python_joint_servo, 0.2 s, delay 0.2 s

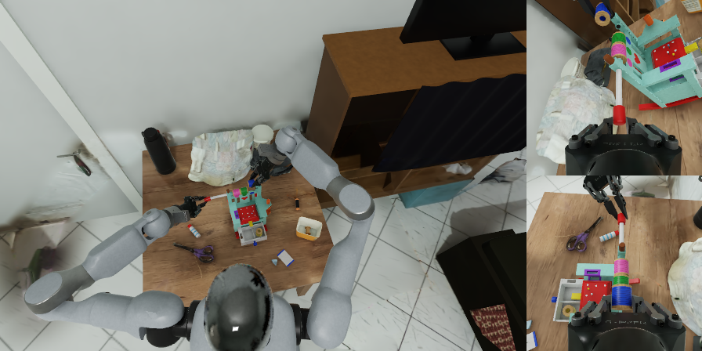R joints 38 72 -82 59 53 -12 -74, 562 12 273, -15 48 -87, 96 30 0, 30. L joints 19 -4 33 -123 -25 23 20, 503 211 221, 66 -43 -61, -74 -23 -63, 19. Camera -81 -37 1403, 52 0 -86, 3 -100 2
right.servo_j([0.663, 1.262, -1.433, 1.032, 0.924, -0.206, -1.295])
right.gripper.move(0.030)
left.servo_j([0.326, -0.077, 0.584, -2.143, -0.444, 0.397, 0.342])
left.gripper.move(0.019)

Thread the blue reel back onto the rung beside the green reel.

right.servo_j([0.651, 1.265, -1.436, 1.027, 0.923, -0.200, -1.288])
right.gripper.move(0.000)
left.gripper.move(0.000)
